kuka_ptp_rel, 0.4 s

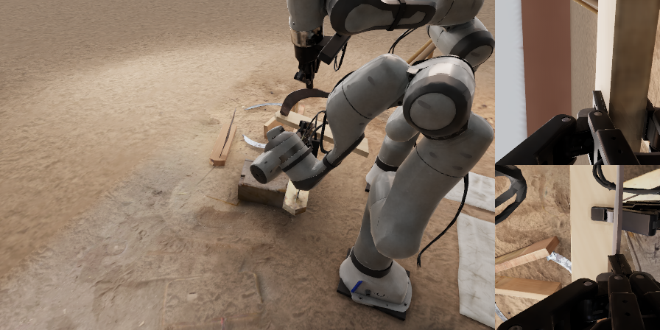R joints -13 -18 46 -96 -1 70 43, 328 -8 513, -7 -31 -95, 19 93 -32, 0. L joints 12 -12 -19 -156 -87 87 55, 308 -59 318, -19 -98 -7, 1 7 -100, 25. Camera 110 861 943, 34 -67 -66, -89 -45 -1

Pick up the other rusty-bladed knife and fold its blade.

R: PTP_REL {A1 3.30, A2 -8.49, A3 -3.14, A4 -11.48, A5 3.92, A6 4.50, A7 -1.64}
R: GRIP(0.4)
L: PTP_REL {A1 0.03, A2 0.09, A3 -0.01, A4 0.08, A5 -0.01, A6 -0.01, A7 0.01}
L: GRIP(0.0)
